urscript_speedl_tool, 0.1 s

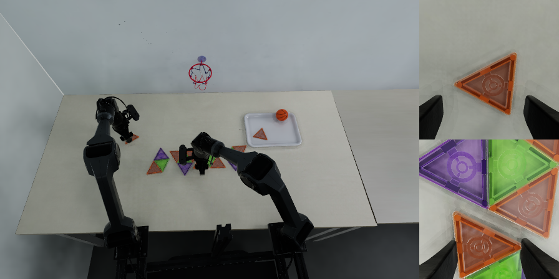R -19 1004 454, -2 99 10, -4 -10 99, 59. L -373 988 583, 2 100 3, 57 2 -82, 76. Camera 1024, 2 87 49, 100 -2 0

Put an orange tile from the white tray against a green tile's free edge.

speedl(in_tool([0.000, 0.000, 0.000, 0.00, 0.00, 0.00]), a=5) # right
rq_move(120) # right
speedl(in_tool([0.000, 0.000, 0.000, 0.00, 0.00, 0.00]), a=5) # left
rq_move(60) # left
